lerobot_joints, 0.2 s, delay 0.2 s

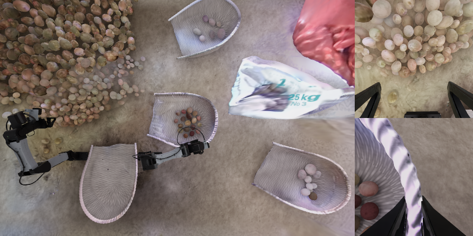R joints -75 94 66 -27 4 -3, 97 -722 125, 8 -57 -82, -96 -26 9, 21. L joints 12 78 98 -84 6 11, 281 352 312, 46 -1 -89, -1 -100 0, 98. Camera 161 -542 1433, 12 0 -99, 0 -100 0
{"right_j1.pos": -75.2, "right_j2.pos": 94.3, "right_j3.pos": 65.9, "right_j4.pos": -26.6, "right_j5.pos": 3.9, "right_j6.pos": -3.4, "right_grip.pos": 21, "left_j1.pos": 11.7, "left_j2.pos": 78.2, "left_j3.pos": 98.4, "left_j4.pos": -83.6, "left_j5.pos": 5.6, "left_j6.pos": 10.7, "left_grip.pos": 100}

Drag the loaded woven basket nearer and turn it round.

{"right_j1.pos": -74.7, "right_j2.pos": 95.8, "right_j3.pos": 69.8, "right_j4.pos": -21.6, "right_j5.pos": -1.0, "right_j6.pos": -7.5, "right_grip.pos": 0, "left_j1.pos": 11.7, "left_j2.pos": 78.2, "left_j3.pos": 98.4, "left_j4.pos": -83.6, "left_j5.pos": 5.6, "left_j6.pos": 10.7, "left_grip.pos": 100}
